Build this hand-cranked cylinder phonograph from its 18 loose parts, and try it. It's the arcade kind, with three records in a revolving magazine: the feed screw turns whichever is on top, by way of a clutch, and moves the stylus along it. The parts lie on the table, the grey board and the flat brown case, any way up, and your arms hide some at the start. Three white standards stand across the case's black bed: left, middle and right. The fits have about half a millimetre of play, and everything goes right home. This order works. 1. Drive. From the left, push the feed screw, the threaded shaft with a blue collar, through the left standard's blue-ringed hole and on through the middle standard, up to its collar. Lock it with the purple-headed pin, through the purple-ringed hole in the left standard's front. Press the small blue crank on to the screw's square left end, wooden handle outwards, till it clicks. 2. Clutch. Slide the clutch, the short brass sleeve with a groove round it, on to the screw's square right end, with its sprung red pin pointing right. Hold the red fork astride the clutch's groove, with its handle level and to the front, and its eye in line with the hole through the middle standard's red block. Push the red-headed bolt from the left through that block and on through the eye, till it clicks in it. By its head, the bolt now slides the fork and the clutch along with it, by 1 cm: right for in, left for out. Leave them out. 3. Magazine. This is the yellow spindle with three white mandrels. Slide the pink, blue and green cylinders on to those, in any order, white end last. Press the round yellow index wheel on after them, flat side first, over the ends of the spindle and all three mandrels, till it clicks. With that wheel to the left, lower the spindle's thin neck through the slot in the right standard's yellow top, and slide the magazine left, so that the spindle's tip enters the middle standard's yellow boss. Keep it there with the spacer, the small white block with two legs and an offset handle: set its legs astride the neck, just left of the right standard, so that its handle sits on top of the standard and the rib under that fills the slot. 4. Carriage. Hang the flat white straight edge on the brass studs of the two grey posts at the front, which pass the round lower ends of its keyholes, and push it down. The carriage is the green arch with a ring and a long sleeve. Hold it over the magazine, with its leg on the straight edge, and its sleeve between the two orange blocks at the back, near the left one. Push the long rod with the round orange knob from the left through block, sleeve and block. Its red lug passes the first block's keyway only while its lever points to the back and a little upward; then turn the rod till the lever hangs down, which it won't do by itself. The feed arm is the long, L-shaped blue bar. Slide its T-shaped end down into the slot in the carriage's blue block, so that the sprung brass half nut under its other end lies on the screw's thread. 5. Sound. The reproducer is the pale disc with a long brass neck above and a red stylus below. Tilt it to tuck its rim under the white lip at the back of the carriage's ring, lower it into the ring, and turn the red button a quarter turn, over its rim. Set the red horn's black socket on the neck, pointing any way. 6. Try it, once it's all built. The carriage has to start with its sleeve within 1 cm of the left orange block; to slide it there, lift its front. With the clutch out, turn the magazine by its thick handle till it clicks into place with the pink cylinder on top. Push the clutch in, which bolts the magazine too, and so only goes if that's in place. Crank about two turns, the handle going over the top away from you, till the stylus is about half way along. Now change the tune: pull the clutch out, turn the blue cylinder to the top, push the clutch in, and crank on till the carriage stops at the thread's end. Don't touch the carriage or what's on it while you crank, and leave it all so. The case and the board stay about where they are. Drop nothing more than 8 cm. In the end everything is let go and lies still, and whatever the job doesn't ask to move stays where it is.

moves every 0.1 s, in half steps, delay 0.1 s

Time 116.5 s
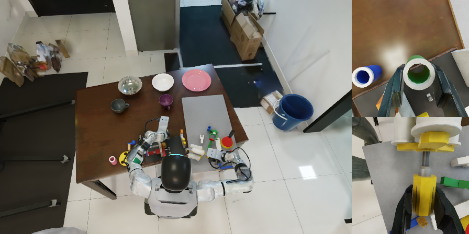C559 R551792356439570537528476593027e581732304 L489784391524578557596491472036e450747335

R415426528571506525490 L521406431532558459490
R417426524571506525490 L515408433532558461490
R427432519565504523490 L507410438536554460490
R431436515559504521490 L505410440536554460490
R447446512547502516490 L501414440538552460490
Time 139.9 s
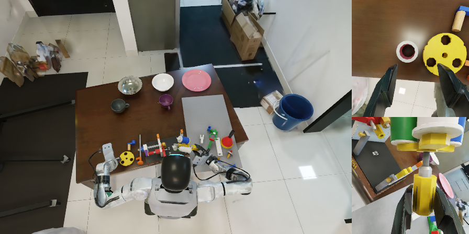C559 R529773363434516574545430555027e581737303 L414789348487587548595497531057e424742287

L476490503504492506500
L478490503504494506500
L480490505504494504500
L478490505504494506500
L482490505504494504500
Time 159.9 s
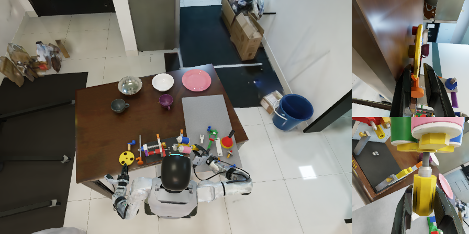C559 R529773363434515573545429555027e581737303 L428802347501513599501401513017e447764278

L502502504
hold
hold
L502502500498498500483
L502502500498498500483
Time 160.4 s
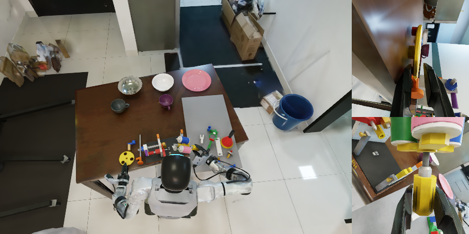C559 R529773363434515573545429555027e581737303 L429803348501514599501401514012e448764278

L500494502502500500493
L498496500500500500493
L498498498500500500493
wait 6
L500488500
L500480500
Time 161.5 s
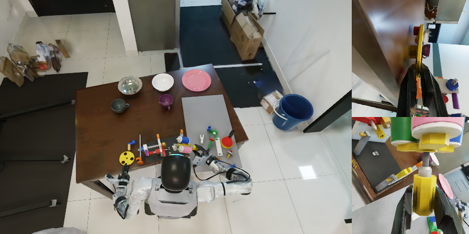C559 R529773363434515573545429555027e581737303 L429803347500515599501401515007e448764277

L500466502
L502462504502500498495
L502458508506500498495
L502462510506500500495e518506495
L502476506e518508501
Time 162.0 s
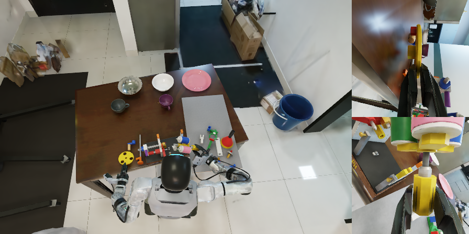C559 R529773363434515573545429555027e581737303 L429797347500516599501401516006e449763274

L500486504
L498492504
L502494506
L504494506
L502494506
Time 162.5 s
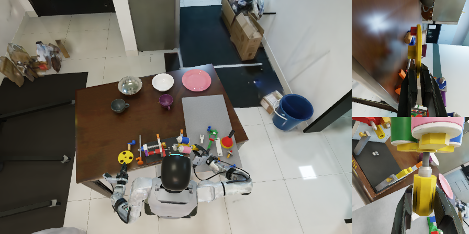C559 R529773363434515573545429555027e581737303 L428795347500516599501401516006e451763274

L502496504
hold
hold
hold
R489498513500504498490 L494490504502500510495
R475496525500508494490 L488484511505502518495
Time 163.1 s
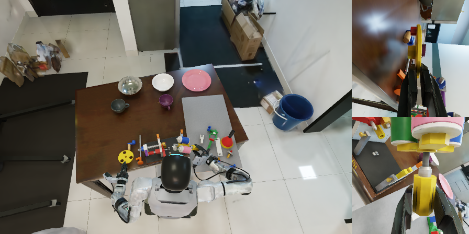C559 R529773363434515574545429555027e581737304 L429795348500515599502401515006e451764274

R458492542498516492490 L487472517507502532495
R450488554497522488490 L489466521508504542495
R441486565497526486490 L495454528511504556495
R437488571497528482490 L499450532511504562495
R443488569499528482490 L510444536513504567495
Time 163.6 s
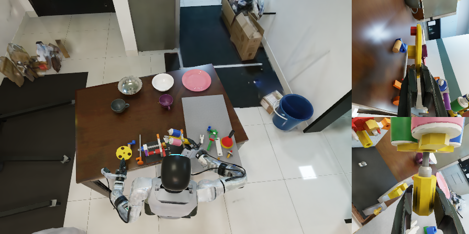C559 R516771374443520580546427551027e576742313 L427788352499509600529405509006e451764274

R457490566501528482490 L516444539513506567495
R472492555501524484490 L522442539513506569495
R482490549501522488490 L526444541513506569495
R500488534504516492490 L532444541513504569495
R505488520506510496490 L538444540513504569495
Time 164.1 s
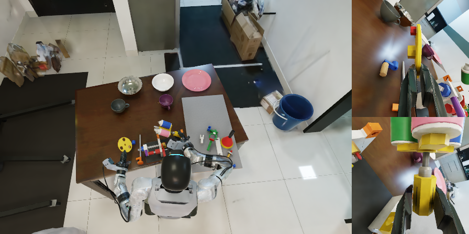C559 R505771384457528586545424547027e564748327 L431776360502499600572430498006e452765276

R509486514506506498490 L546442540513506569495
R502484510506502500490 L550442542513506569495
R500484508506502502490 L556442544513506569495
R500482508506500502490 L562440543515506571495
R500484508506500502490 L568440543515506571495
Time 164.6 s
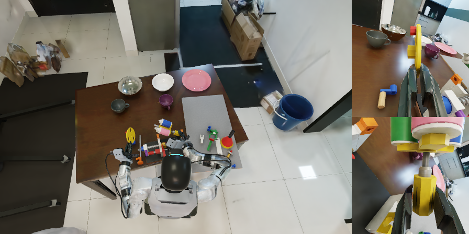C559 R506771385460528587545423545027e563748328 L440764369508493599596475490006e451766280

R498488506 L574440543515506569495
R500494502 L580442542515506567495
L584448540513506565495
L584460532511504556495
L581470526510502548495e502506548
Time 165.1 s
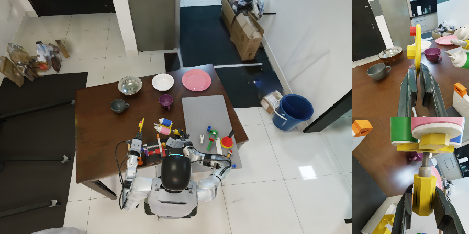C559 R506769386460526588545422543027e563748328 L457752378519489598595526484006e447767288

L567490513505500528495e515510527
L554504502505500514495
L534506496
L520498497
L508496500
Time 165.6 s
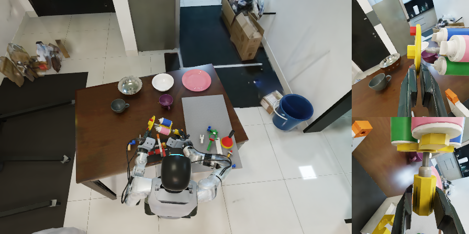C559 R506769386460526588545422543027e563748328 L468752380521491597590541484006e449768293

L506494500
L506494502
L506496502
L504496502
L502496500
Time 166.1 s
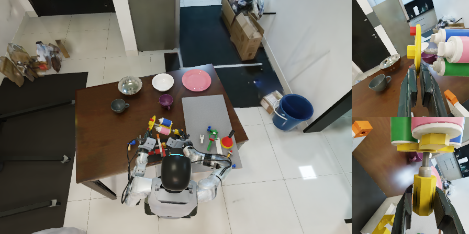C559 R506769386460526588545422543027e563748328 L469751380522490597590542485006e449768293

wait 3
L504500500
L506502500
L508502500498500500495
L508504500
L510506500
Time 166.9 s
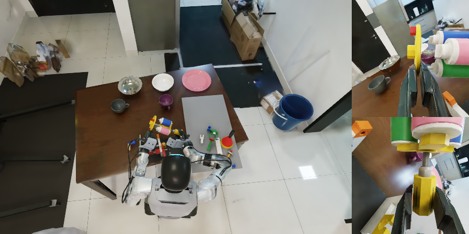C559 R506769386460526588545422543027e563748328 L470751380522490597590542484006e449769293

L512506497
L514506497
L514508497
L514510497
L516510497
